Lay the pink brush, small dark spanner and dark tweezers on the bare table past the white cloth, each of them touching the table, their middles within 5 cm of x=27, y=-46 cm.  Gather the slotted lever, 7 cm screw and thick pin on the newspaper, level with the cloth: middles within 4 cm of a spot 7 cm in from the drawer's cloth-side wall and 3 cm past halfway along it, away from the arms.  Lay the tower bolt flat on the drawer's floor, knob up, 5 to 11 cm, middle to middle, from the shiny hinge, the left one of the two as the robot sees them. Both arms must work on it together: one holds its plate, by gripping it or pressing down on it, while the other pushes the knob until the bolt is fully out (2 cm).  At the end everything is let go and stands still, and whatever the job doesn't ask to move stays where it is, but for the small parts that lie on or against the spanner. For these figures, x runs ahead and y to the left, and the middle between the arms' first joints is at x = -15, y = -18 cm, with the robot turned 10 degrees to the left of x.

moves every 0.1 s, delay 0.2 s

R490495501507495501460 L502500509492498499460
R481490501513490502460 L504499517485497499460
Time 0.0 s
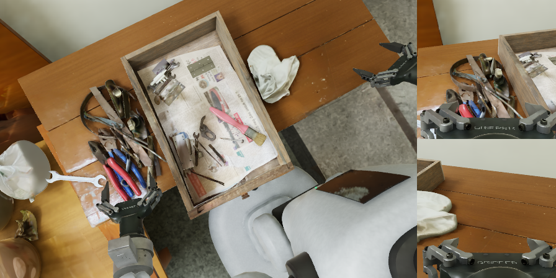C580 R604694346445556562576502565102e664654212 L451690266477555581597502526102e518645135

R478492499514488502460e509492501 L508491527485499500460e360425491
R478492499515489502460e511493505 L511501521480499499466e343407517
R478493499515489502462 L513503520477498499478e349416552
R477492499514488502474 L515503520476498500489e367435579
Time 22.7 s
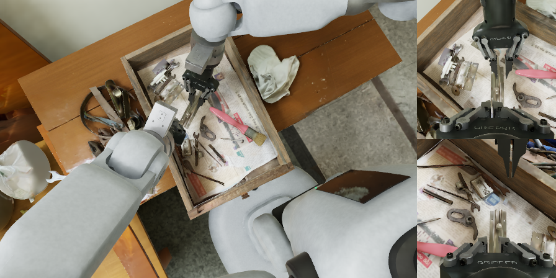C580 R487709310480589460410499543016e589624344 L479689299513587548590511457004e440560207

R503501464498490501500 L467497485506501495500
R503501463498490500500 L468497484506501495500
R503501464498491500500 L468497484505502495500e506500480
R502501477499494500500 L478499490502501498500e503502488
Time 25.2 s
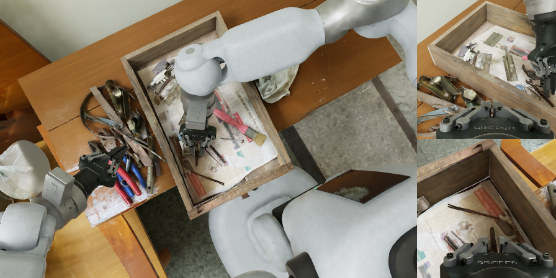C580 R489714277493586449401499513015e578630339 L450685281536570561586501449004e443564183

R499504498
R499505498
R500506497
R500504498
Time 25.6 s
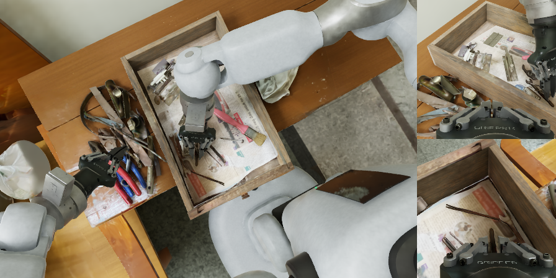C580 R489716276493586449401499513015e578630338 L450685281536570561586501449004e443564182

R500504499
R499504499
R499505499
R500504499
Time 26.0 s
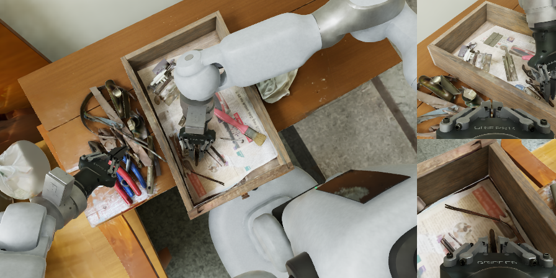C580 R489717275493586449401499513015e577631338 L450685281536570561586501449004e443564182

R500504500
R500505500
R500505500e501508497
R500500500
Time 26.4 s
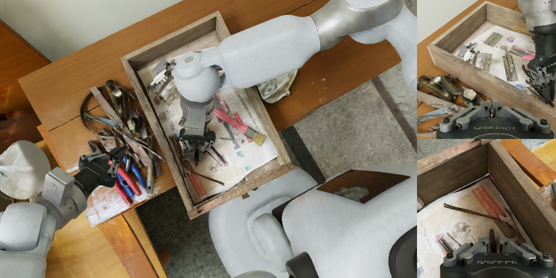C580 R489719275493586449401499513015e577632337 L450685281536570561586501449004e443564182

hold
hold
hold
R500501501
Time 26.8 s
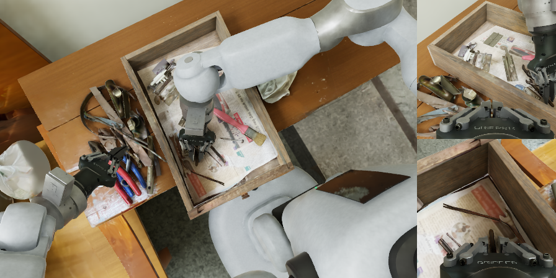C580 R488719275493586449401499513015e577634337 L450686281536570561586501449004e443564182

R500502501
R500503500500499500484
R500503500500500500484
R500503501500500500492
R501503501500500500493
R501503501501500500493
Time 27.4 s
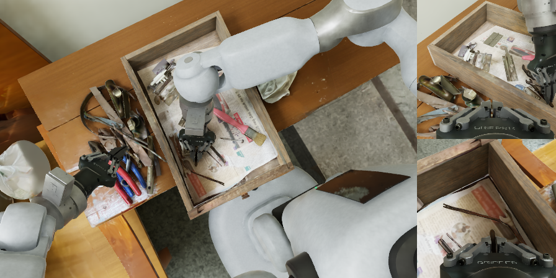C580 R488719274493585448401499513008e577634337 L450686281536570561586501449004e443564182

R501503501501500500493
R501503501
R501503501
R501503501
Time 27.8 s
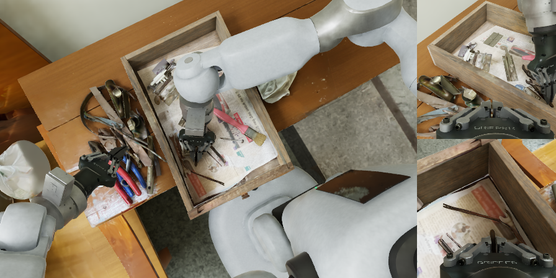C580 R488719274493585449401499512008e578634337 L450685281536570561586501449004e443564182

R501503501
R501503501
R501503501
R501497501501500504493
R501491501501500509493
R501489501501500515493
R499489499501500519493
R502491496501500520493e544514507
R503491495501499520493e544517503
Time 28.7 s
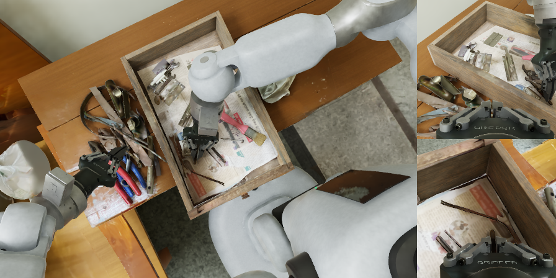C580 R488716276478584451402483513008e587635340 L450685281536570561586501449004e443564182

R503491495501499520493
R502491496501499519493
R503494496500499511493
R504499496
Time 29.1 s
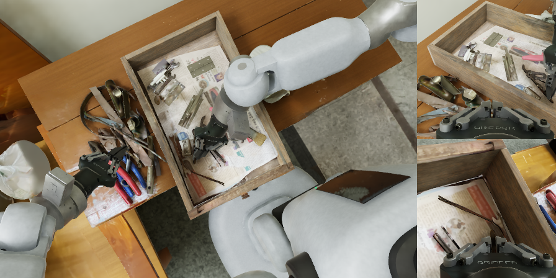C580 R488713276455576454412454512008e603639342 L450685281536570561586501449004e443564182

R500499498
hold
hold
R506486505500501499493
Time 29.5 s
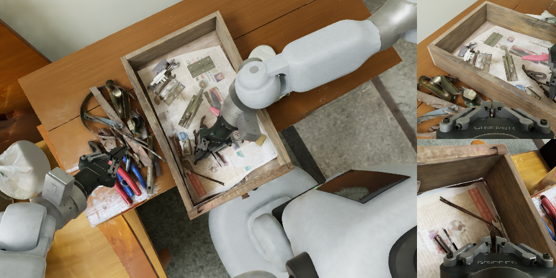C580 R489712275451573453415449511008e608640342 L450685281536570561586501449004e443564182

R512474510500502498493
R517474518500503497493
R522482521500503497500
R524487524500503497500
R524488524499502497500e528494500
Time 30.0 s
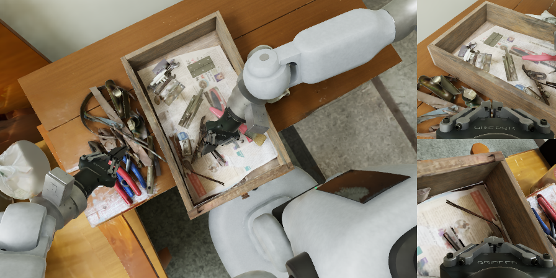C580 R495705279452575454413453514000e613636344 L450685281536570561586501449004e443564182

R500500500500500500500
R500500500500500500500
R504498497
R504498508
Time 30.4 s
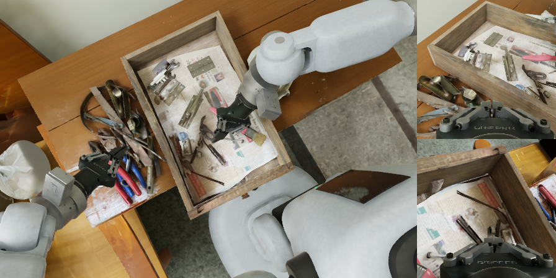C580 R500703284453576455412455516000e621634344 L450685281536570561586501449004e443564182

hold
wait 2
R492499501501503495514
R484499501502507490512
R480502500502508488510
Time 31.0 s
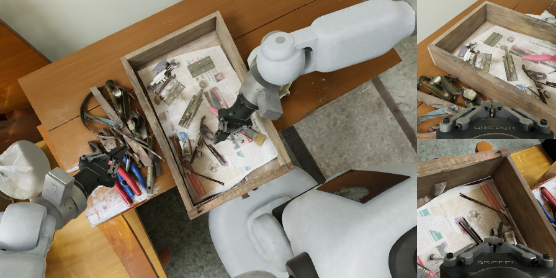C580 R501703285455577455411457517001e619634344 L450685281536570561586501449004e443564182

R484507501502508487500
R488511501502508486500
R491513500502508486500
R493514501501508487500
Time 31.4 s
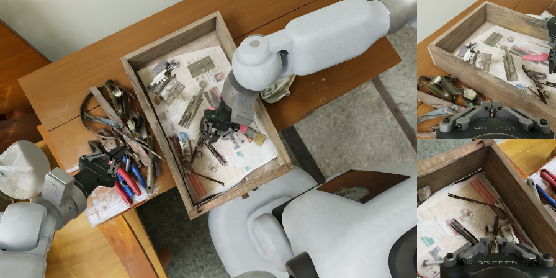C580 R495705285464585462407473526011e605633345 L450685281536570561586501449004e443564182

R494513501501507488500
R495509502501505491500
R495506501501503494500
R496506502501502496500
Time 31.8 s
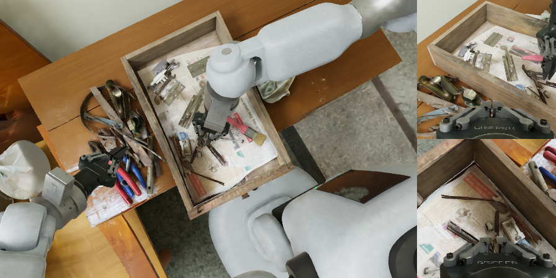C580 R492710285476591466407489536011e593632343 L450685281536570561586501449004e443564182

R496506500500502496500
R496506500500502496500
R495505501500502496500
R496505501500502496500
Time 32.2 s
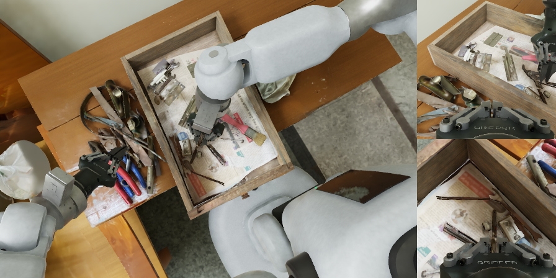C580 R490712286481592467408495539011e588631342 L450685281536570561586501449004e443564182

R497504501501502497500
R499503500
hold
hold
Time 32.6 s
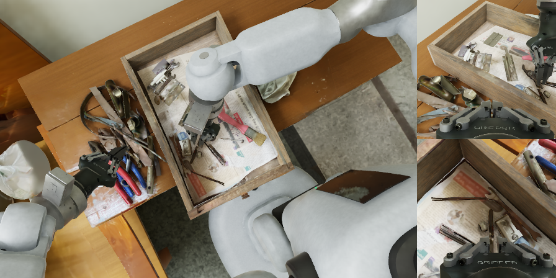C580 R489713286484593468409498541011e584631341 L450685281536570561586501449004e443564182

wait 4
R500505500
R500509500
R500510499500499501500
R500507499
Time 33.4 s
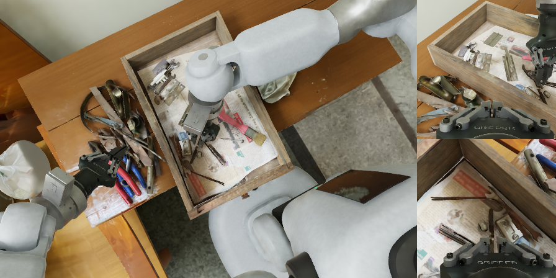C580 R489714286485594468409499541011e584632340 L450685281536570561586501449004e443564182

R500505499
R500506500
R500506500
R500505500
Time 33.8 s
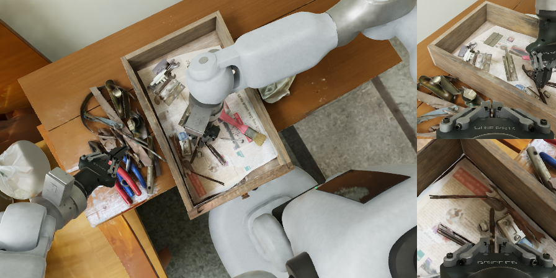C580 R489717286484593468408498540011e584633340 L450685281536570561586501449004e443564182

R499504500
R499503500
R499503500
R499502500500500500488
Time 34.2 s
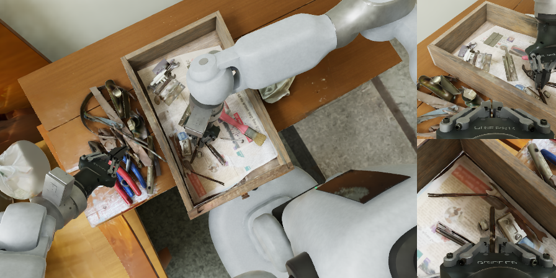C580 R489719286484593468408498540011e584634340 L450685281536570561586501449004e443564182

R500501500500500500488
R500501499499500500493
R500501499499500500493
R500501500500500500493e499496501
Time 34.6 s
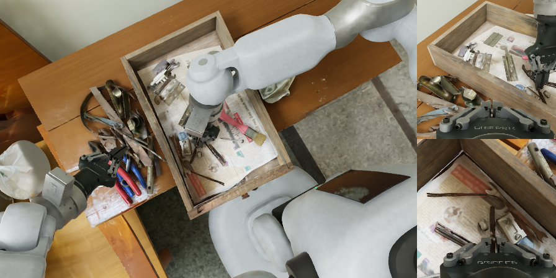C580 R489719286484593468408498540008e584634339 L450685281536570561586501449004e443564182

Re499496501
hold
hold
hold
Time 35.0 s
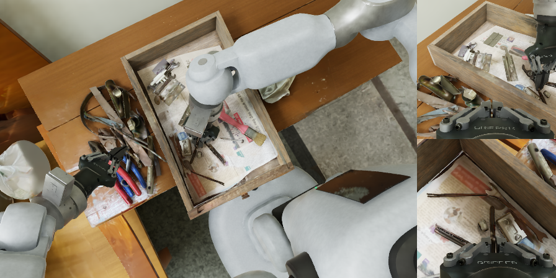C580 R489719286484593468408498540008e583633340 L450685281536570561586501449004e443564182

R500493500
R500485500
R504471502
R507460505
R515466512
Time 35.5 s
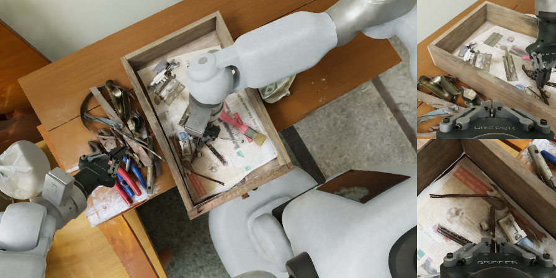C580 R490716286485594468408499540008e584631341 L450685281536570561586501449004e443564182

R522475516500501501493
R528483518
R527484517
R528485517
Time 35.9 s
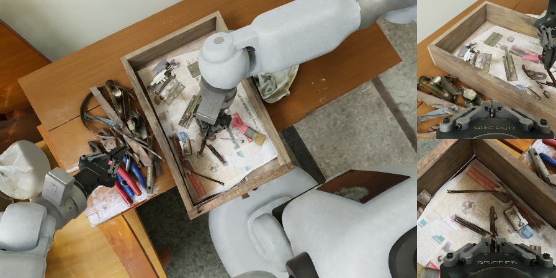C580 R497705291484594468409499541008e592625345 L450685281536570561586501449004e443564182

R527485517e532478508
R527485517500501501493e532476507
R528486520
R530487519
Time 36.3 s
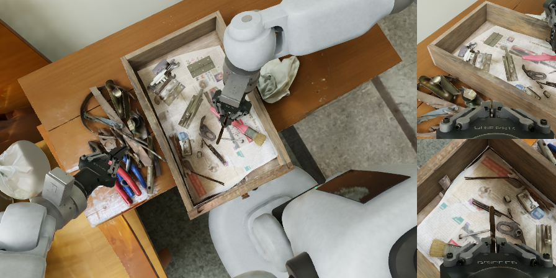C580 R508700298484593468409499541008e605619348 L450685281536570561586501449004e443564182

R529488518500501500493
R529490518
R530492517e533483498
R531495518e533483496
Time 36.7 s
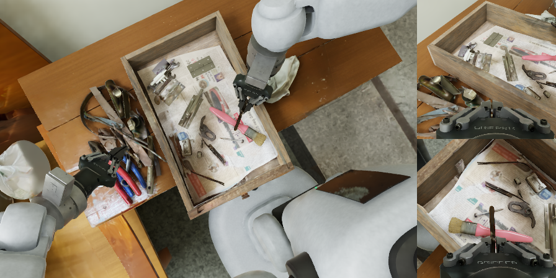C580 R520696306483593469410498543008e619614349 L450685281536570561586501449004e443564182

R530496520
R530497519500501500493
R530498518
R531500518499501500493
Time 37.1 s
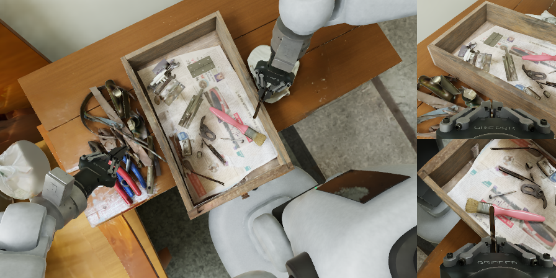C580 R533694313483593469410498543008e632609347 L450685281536570561586501449004e443564182

R530501518
R530503519500502500493
R530503519
R530504518
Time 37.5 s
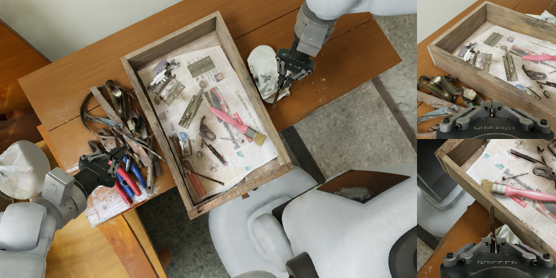C580 R545695321483593468410499544008e645608343 L450685281536570561586501449004e443564182

R530505518
R530506518e523494487
R530506518e522494487
R529506520500502500493
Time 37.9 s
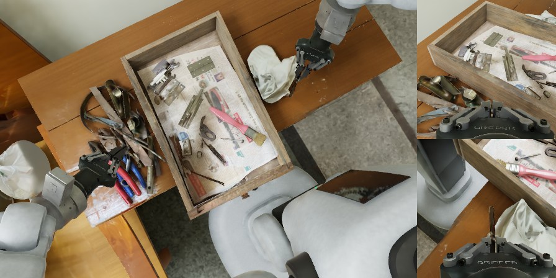C580 R558698328483593468410499544008e656607338 L450685281536570561586501449004e443564182

R529506520
R530506519
R530506518
R530506519500502500493
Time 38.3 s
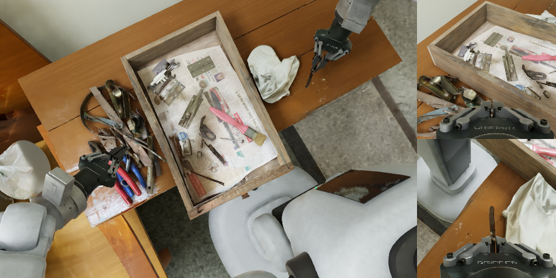C580 R570700336483593469411499545008e664606332 L450685281536570561586501449004e443564182

R529506519
R530506519
R530507519
R530507519
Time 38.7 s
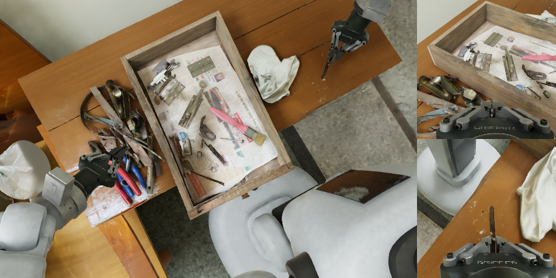C580 R582703343483593469411499545008e671606327 L450685281536570561586501449004e443564182

R529507518500502500493
R528511518
R527516517
R518521512
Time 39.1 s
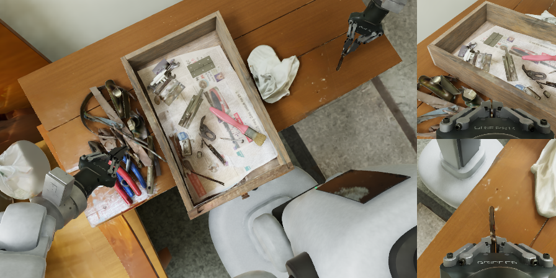C580 R594707350482593469411499546008e674606323 L450685281536570561586501449004e443564182

R510523507
R504520503499501500493
R501516502
R499513502
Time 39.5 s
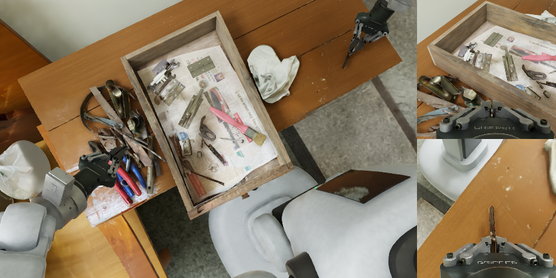C580 R601715354482593469412499547008e675608323 L450685281536570561586501449004e443564182

R499507500
R499504500
R498504501
R498503501500500501514
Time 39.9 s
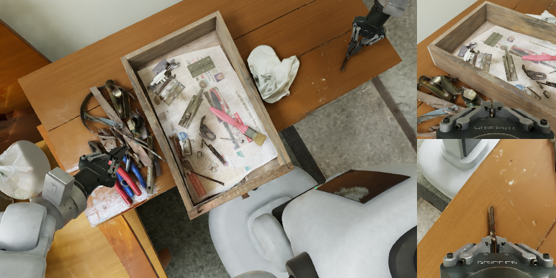C580 R602720355483593469412499547008e674609324 L450685281536570561586501449004e443564182

R497500500500500501507
R497497501500500501505
R498496500
R498491500
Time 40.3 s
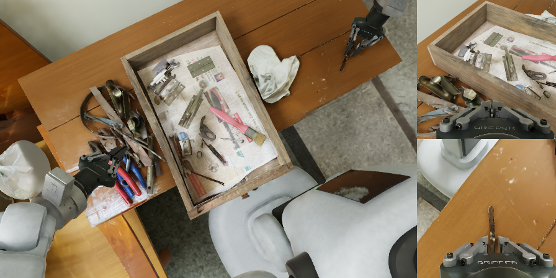C580 R602721355482593469412499547015e673609324 L450685281536570561586501449004e443564182

R497486501
R496489502
R496494502
R498498500
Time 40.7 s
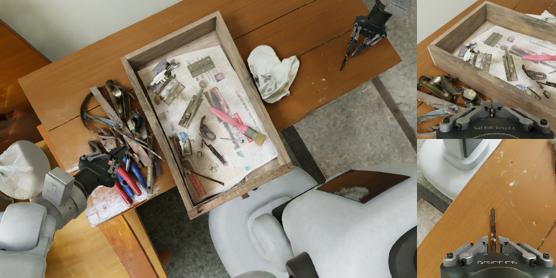C580 R602718354482593468412499547015e674609324 L450685281536570561586501449004e443564182

R498498501
R498498501
R498499501
hold
hold
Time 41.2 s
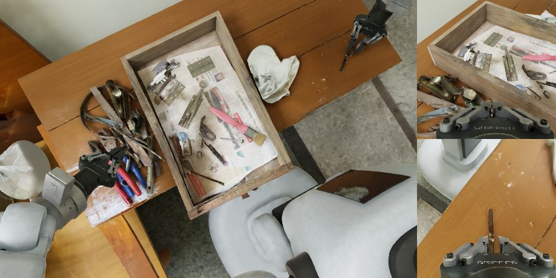C580 R602717355482593469412499547015e674608323 L450685281536570561586501449004e443564182

hold
R496481498501497500514
R493463496501494499514
R481466492502489500510
R473479486503485501500
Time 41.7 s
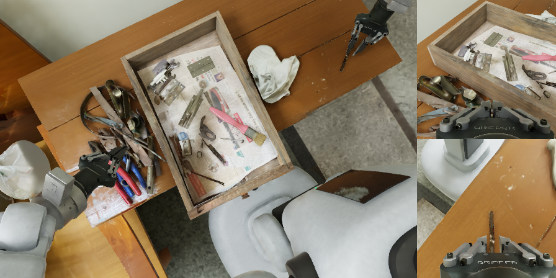C580 R601713354483593468411499545022e674608324 L450685281536570561586501449004e443564182

R470488480502484501500
R469490481502485500500
R469492481501486500500
R468492481501486500500
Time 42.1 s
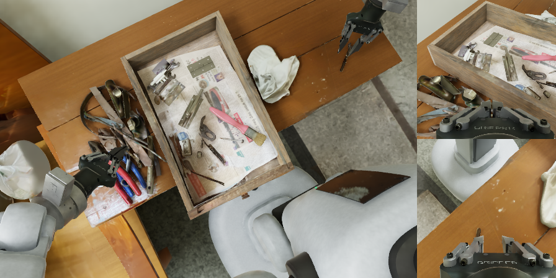C580 R591705348489594469404498528028e671606326 L450685281536570561586501449004e443564182

R470493481502487500500
R469493481502487500500
R470492480502486500500e472489518
R469492481502486500500e469486519
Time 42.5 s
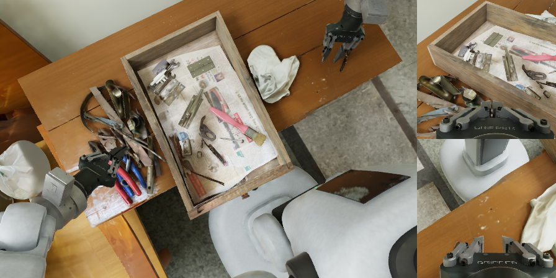C580 R579702340495595469400497509028e663605333 L450685281536570561586501449004e443564182

R470493481502487500500
R471494481501487500500
R470493480501487500500
R469492481502486500500e460483514
